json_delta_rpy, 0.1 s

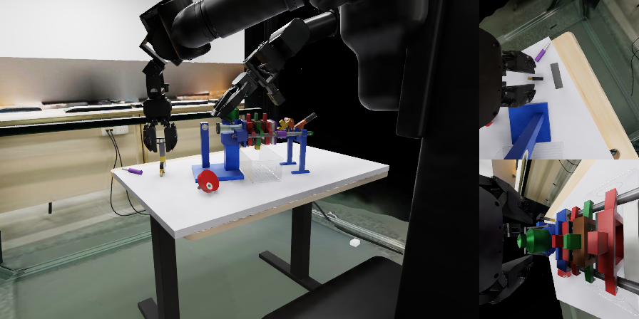R 430 202 187, 27 65 -71, -92 38 -1, 80. L 541 336 82, 7 -4 -100, -48 -88 1, 28. Camera -407 690 313, 79 -55 -26, -57 -82 0

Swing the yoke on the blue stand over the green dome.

{"right": {"grip": 0.82}}
